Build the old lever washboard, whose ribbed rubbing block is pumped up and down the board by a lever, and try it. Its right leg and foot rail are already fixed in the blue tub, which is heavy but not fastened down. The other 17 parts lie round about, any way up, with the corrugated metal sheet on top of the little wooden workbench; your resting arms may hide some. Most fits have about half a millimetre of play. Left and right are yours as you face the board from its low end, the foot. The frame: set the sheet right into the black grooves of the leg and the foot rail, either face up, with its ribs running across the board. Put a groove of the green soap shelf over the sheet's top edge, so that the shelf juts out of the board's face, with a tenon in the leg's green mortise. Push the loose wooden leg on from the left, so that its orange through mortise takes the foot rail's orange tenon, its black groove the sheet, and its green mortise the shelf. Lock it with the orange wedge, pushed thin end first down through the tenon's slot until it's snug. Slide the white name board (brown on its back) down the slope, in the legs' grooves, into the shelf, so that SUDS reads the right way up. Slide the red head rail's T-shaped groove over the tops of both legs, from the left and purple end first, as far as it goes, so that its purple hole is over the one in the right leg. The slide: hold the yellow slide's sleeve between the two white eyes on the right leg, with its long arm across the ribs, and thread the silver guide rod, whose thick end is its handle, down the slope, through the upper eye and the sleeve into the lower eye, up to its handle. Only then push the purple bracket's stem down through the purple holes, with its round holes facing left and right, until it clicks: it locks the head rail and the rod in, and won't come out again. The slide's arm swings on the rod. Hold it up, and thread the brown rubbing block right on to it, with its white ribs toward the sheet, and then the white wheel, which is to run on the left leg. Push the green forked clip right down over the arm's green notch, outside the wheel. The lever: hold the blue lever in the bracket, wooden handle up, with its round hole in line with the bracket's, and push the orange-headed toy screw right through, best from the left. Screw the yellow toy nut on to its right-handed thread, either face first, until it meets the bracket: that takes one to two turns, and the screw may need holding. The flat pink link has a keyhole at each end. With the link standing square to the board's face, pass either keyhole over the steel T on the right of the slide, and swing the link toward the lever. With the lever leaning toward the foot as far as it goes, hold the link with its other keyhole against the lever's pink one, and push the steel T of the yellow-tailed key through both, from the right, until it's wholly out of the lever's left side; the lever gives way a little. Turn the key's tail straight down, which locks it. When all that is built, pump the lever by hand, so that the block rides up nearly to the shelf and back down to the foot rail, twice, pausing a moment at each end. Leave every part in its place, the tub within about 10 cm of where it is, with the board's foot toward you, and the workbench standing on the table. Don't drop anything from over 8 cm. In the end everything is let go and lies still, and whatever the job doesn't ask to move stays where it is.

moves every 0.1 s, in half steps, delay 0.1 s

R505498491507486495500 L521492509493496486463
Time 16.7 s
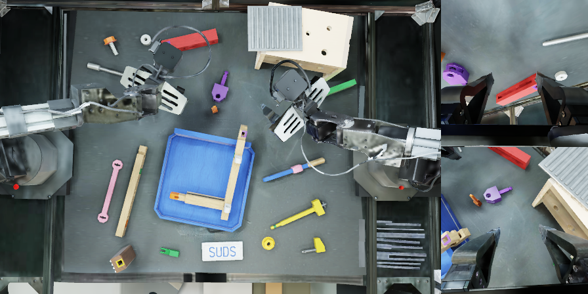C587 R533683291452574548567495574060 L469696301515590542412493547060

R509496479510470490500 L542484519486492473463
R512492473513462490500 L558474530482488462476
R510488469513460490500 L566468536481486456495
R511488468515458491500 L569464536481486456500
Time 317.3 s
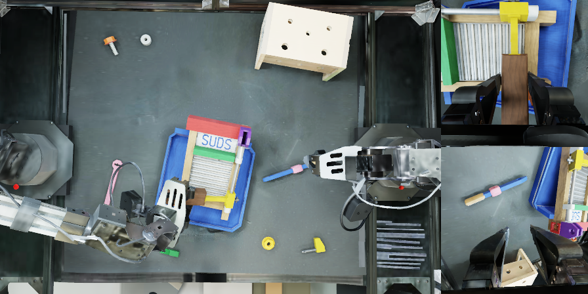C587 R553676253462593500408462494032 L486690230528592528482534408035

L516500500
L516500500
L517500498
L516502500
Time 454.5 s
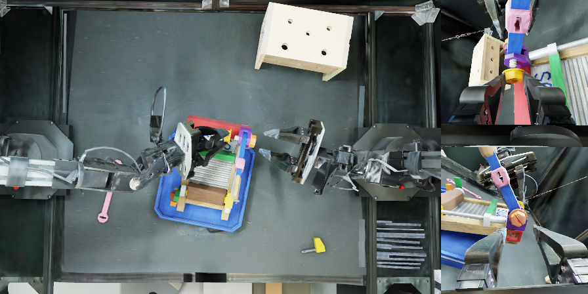C587 R525675263402500518514438577041 L507674265581543540487579440023

R483498505606500478500 L508500499
R483498505620500477500 L506500499
R482498503621500478500
R482498503621500475500
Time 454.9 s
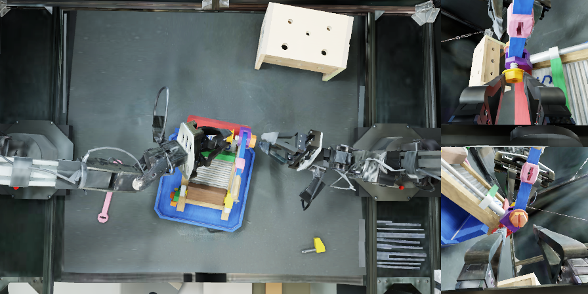C587 R524674263402501518502401516041 L508674265581543540488579440023

R480496502621500478500
R482496500623500476500
R482496500623500476500
R483498499623500476500
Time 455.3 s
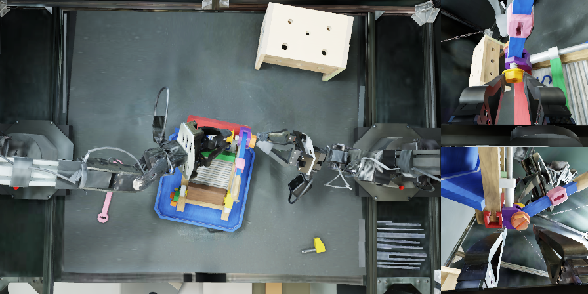C587 R522673263402501519488420441041 L508674265581543540488579439023

R482500500623500476500
R484500500577500485500
R489500501531500494500
R491502498507500498500
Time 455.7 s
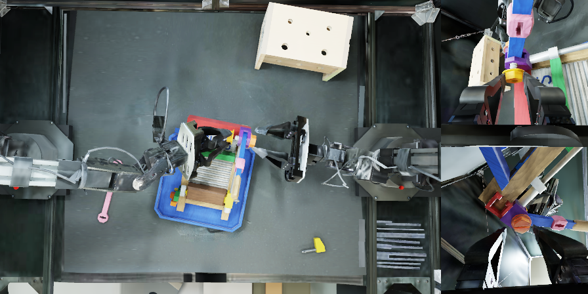C587 R520673263402501520482460410041 L508674265581543540488579439023

R493502499
R493500499
R493500496
R494502498
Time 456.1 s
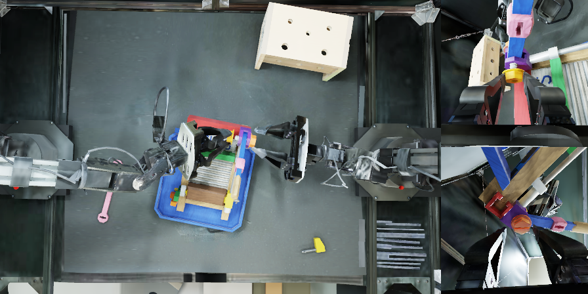C587 R520673263402501520481461410041 L508674265581543540488579439023

R496502499
hold
hold
hold
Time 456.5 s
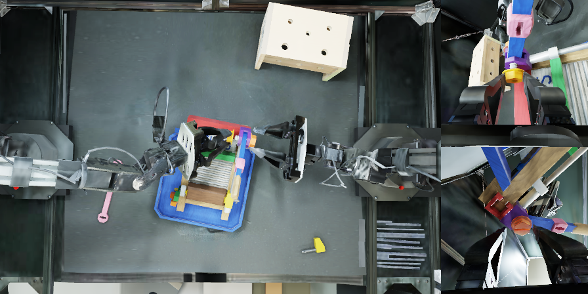C587 R519673263402501520481462409041 L508674265581543540488579439023

hold
R500502500500500500460
R500500500500500500460
R500500500500500500474
R500500503500500500477
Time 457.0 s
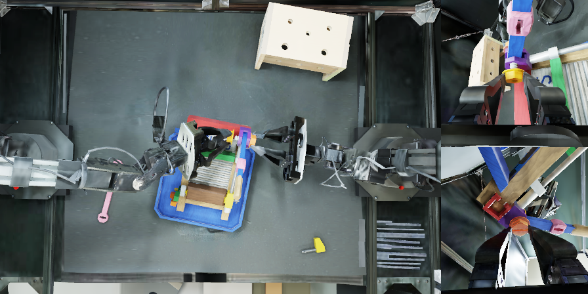C587 R519673263402501519482462409024 L508674265581543540488579439023

R500500503500500500478
R502500504500500500478
R502500504
hold
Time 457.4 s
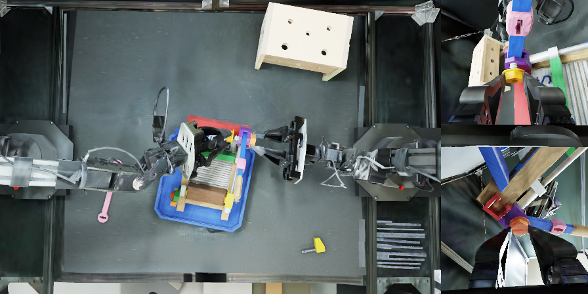C587 R519673263402501519482462409024 L508674265581543540488579439023

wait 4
L503500500
L506500499
L507500498
L507502498
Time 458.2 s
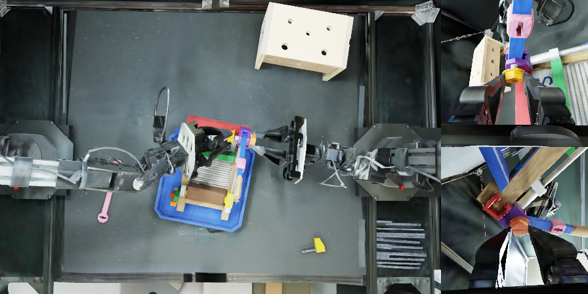C587 R519673263402501519482462409024 L509674265581543540488579440023

L511504499
L517504495
L513504497
L500500500
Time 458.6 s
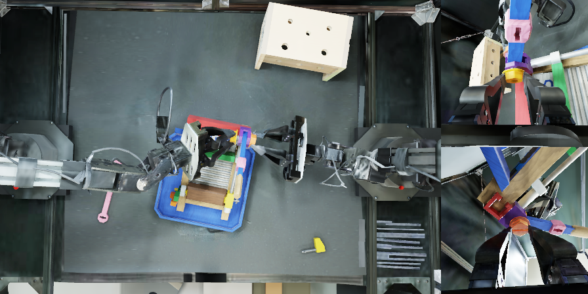C587 R520673263402501519482462409024 L510674265581543540488579440023

L500500500
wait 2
L507500498
L513500497
L517500495
L515500497
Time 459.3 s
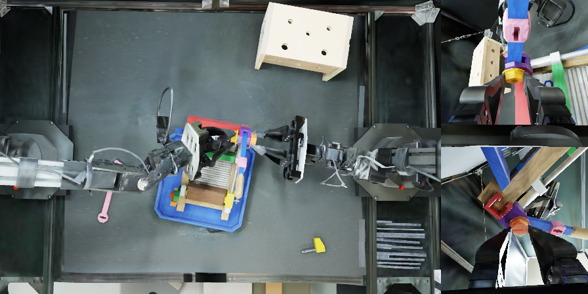C587 R520673263402501519482462409024 L511674265580544541488579439023

L514498496
L513500497
L513500497
L513500497
L513500497
L513498497
L513500497
R503500500454500509490 L513500497
R508498499407500519490 L513500497
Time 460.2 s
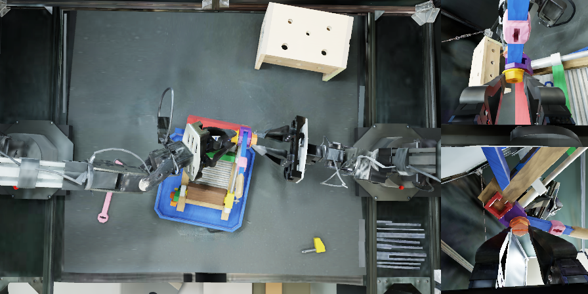C587 R520673263402501519483455412024 L511674265580544541488579439023

R504498501377500524490 L510500498
R500500503374500524490 L510500498
R499502502374500524490 L508500499
R497502500373500526490 L507500498
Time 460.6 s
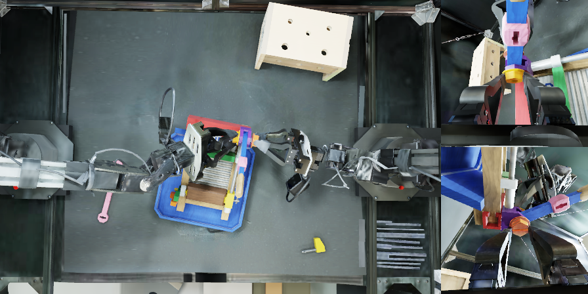C587 R521674264402501518494404471024 L511674265580543540488579440023

R497502500373500526490 L507502498
R496502499373500526490 L507502501
R496502499372500524490 L507502501
R497502497372500524490 L507502501
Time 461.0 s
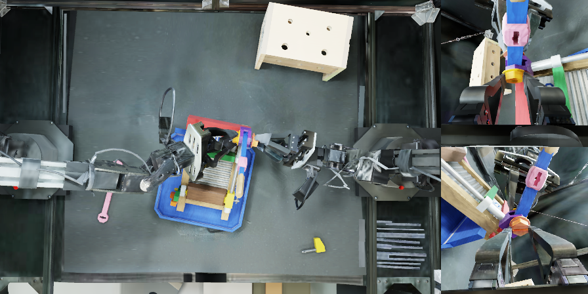C587 R521674264402500517509414549024 L512674265581543541488579440023

R497502497373500526490 L507502498
R495502496373500526490 L507502501
R495500496374500524490 L507502501
R495500496374500524490 L507502498
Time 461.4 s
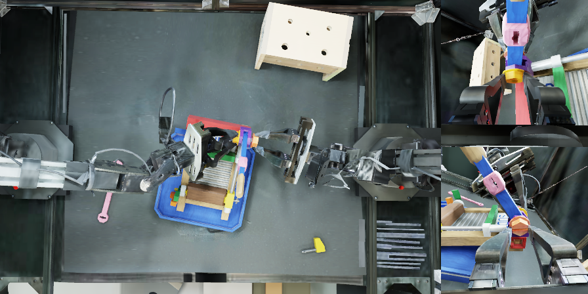C587 R521675263402499518518479596024 L512674265581543541488579440023

R495498496374500524490 L507502498
R495498496373498526490 L506502499
R495498496374498524490 L506502499
R495496496374498524490 L507502498
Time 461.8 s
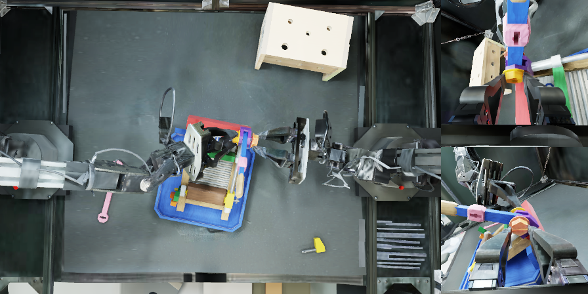C587 R520675262402499519514559580024 L512674265581543541488579440023

R497496497376500522490 L507500501
R497496497377500524490 L506502499
R496494499376500525490 L507502498
R496496499376500525490 L507502498
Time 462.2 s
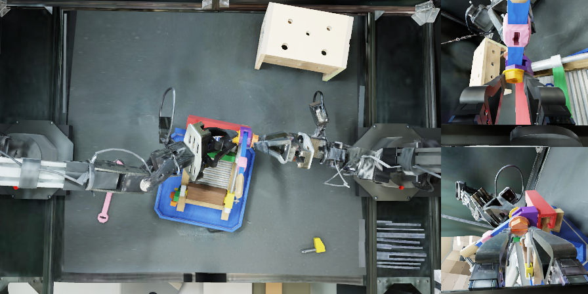C587 R520674261402499520501599511024 L512674265581543541488579440023

R496496499377500524490 L507502501
R497496500377498524490 L506500499
R496496502377498524490 L506502499
R497496503379500525490 L506502499
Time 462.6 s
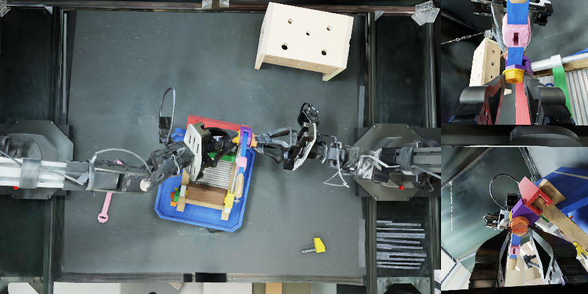C587 R520673262402500520487575435024 L512674265581543541488579440023

R496496502379500525490 L506502499
R497498503377500524490 L506502499
R496498502422500516490 L506502499
R497498500468500507490 L506502499
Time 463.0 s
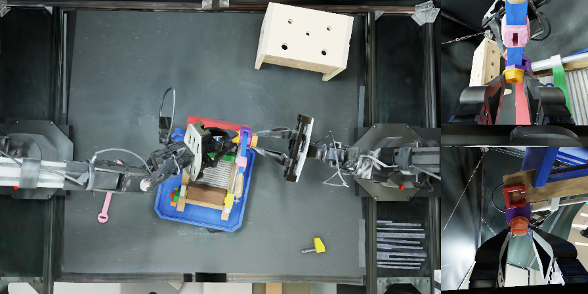C587 R520673262402501519481513403024 L512674265581543540488579440023

R497498500493500502490 L506502499
L506502499
L506502499
L506502499
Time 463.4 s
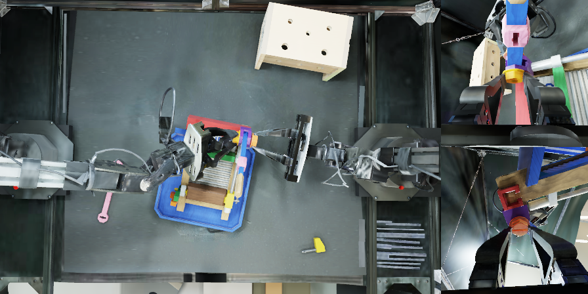C587 R520673262402501519481510402024 L512674265581543540488579440023

L506502499
L506502499
L506502499
L506502499
R498498499502500501520 L506502499
R498498499502500501520 L506502499
R498500499500500500517 L506502499
R498498496 L506502499
R498498496 L506502499
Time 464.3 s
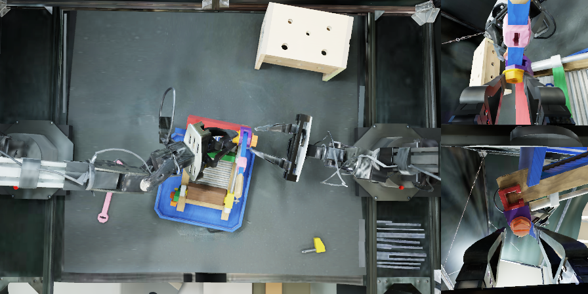C587 R520673263402501520480510402042 L512674265581543540488579440023

R501498496 L506502499
R500498497 L506502499
R500498497 L506502499
L506502499
L506502499
L506502499
L506502499
L506502499
L506502499
L506502499
R501500496545500493500 L506502499
R502502491588500484500 L506502499
R502504491614500477500 L506502499
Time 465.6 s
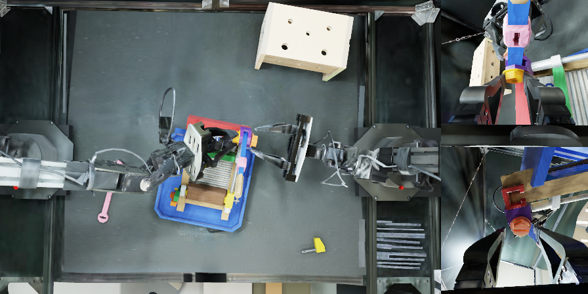C587 R520672262402500520481535408042 L512674265581543540488579440023

R501508493620500474500 L506502499
R501508496621500475500 L506502499
R503506497621500475500 L506502499
R503508500624502475500 L506502499
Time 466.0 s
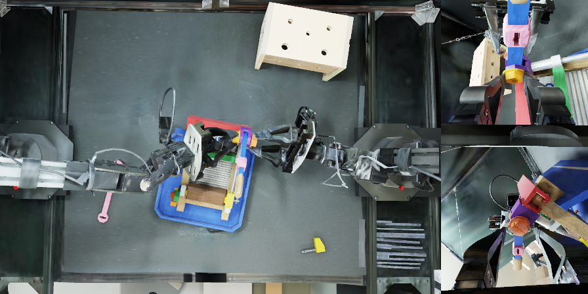C587 R519673261402499520491591460042 L512674265581543540488579440023

R503508500624500475500 L506502499
R503508500622500473500 L506502499
R503508500622500473500 L506502499
R503508500622500473500 L506502499
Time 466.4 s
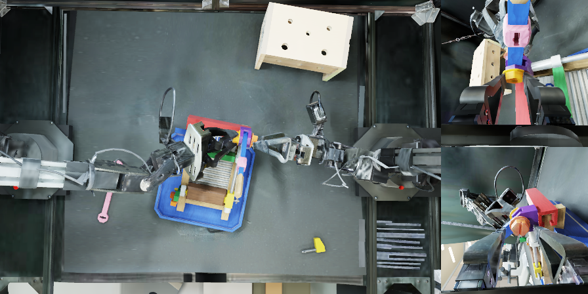C587 R519674262402499520506593537042 L512674265581543540488579440023

R503506500623500476500 L506502499
R503506503623500476500 L506502499
R503506503621500475500 L506502499
R503510503622502473500 L506502499
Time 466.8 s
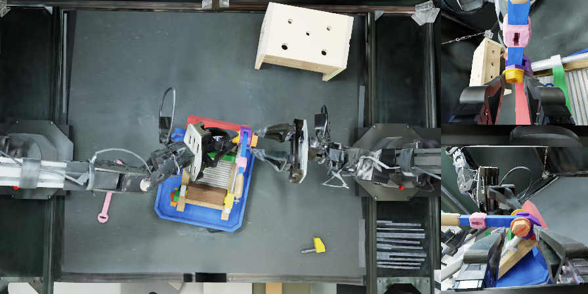C587 R520674262402498519517536592042 L512674265581543540488579440023

R502508501622500473500 L506502499
R503506503622500473500 L506500499
R502506504620502474500 L506500499
R502506504620502474500 L506502499
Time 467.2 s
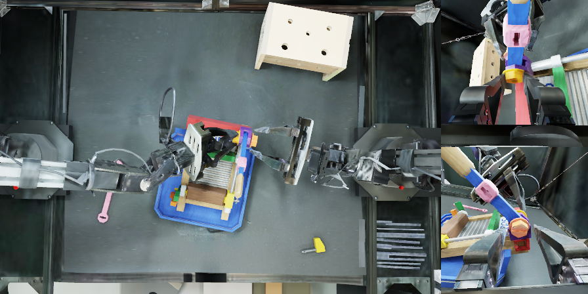C587 R520674263402498518517456588042 L512674265581543540488579440023

R502506501620500474500 L506502499
R502506501620500474500 L506500499
R502504501620500474500 L506502499
R502504501620502474500 L506502499
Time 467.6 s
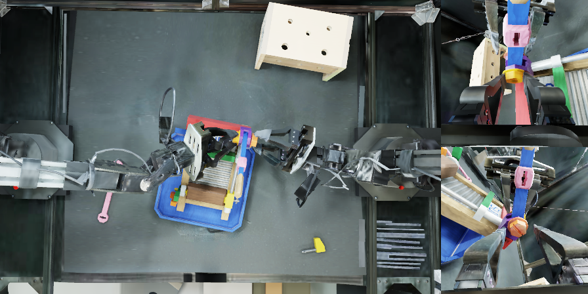C587 R520673264402499518506405530042 L512674265581543540488579440023

R502506501620502474500 L506500499
R501506498620500474500 L506502499
R501506498618500475500 L506500499
R502508501574500483500 L506500499
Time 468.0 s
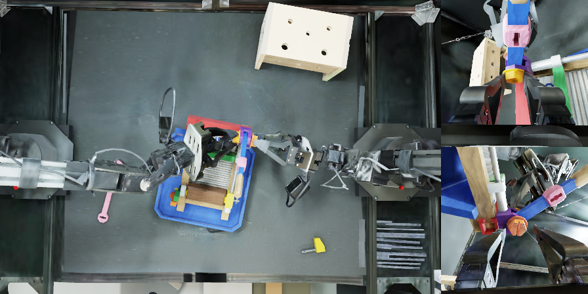C587 R520672263402500518491412453043 L512674265581543540488579440023

R502508504529502493500 L506500499
R502508504505502497500 L506500499
R502508504 L506500499
R503508503 L506502499
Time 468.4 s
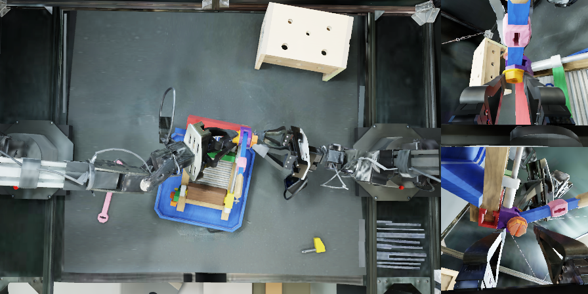C587 R520672263402500518489419442043 L512674265581543540488579440023

R502508504 L506500499
R502508501 L506502499
R502508501 L506500499
R502504501 L506502499
L506500499
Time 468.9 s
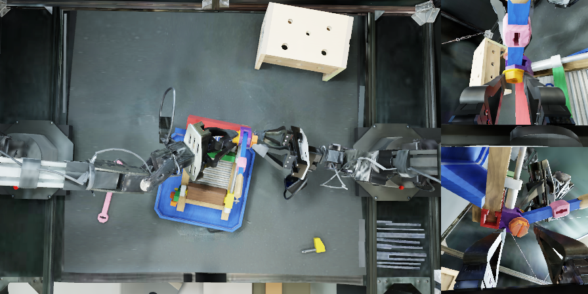C587 R520673263402501519489419442043 L512674265581543540488579440023

L506500499
L506502499
L506502499
R502502501500500500460 L506502499
R502500501500500500460 L506500499
R500498500500500500471 L506500499
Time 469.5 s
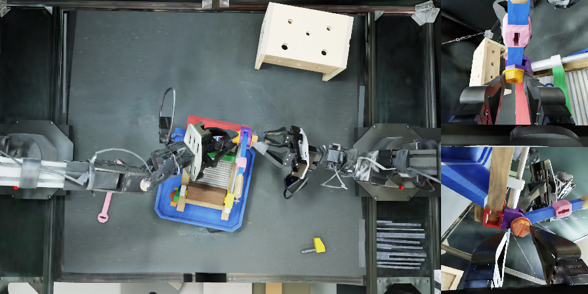C587 R520674264402501519488419442029 L512674265581543540488579440023

R501498498500498500472 L506500499
R501498498500498500472 L506500499
R498498499499500502473 L506500499
R500498497 L506500499
L506500499
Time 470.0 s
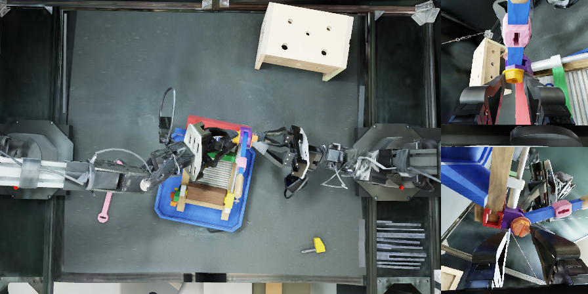C587 R520674264402501519488419442029 L512674265581543540488579440023

L506500499
L506500499
L506500499
L506500499
L506500499
L506500499
R496502502454500509490 L506500499
R492504504408500518490 L506500499
